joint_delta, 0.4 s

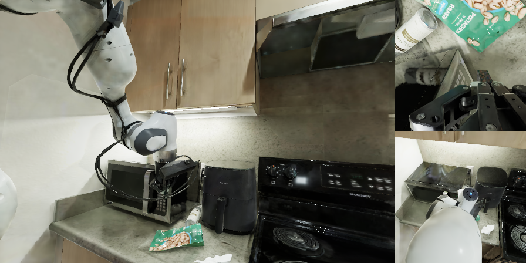R joints 2 -2 4 -142 26 161 -80, 551 64 180, 34 18 -92, -86 46 -23, 0. Camera -25 -306 391, 92 38 8, 37 -93 4

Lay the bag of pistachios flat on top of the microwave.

R490607505564602538330499
